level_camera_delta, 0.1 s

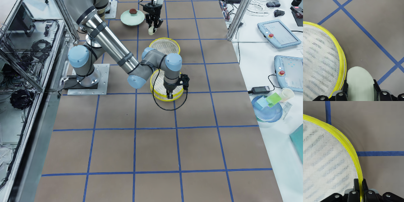R 96 943 560, 0 100 0, 2 0 -100, 7. L -2 885 1065, -19 94 -30, -78 5 63, 36. Camera 1009, -1 87 48, 100 1 0

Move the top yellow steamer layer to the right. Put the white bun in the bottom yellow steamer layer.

R500500500500500500493 L562504413509502498501
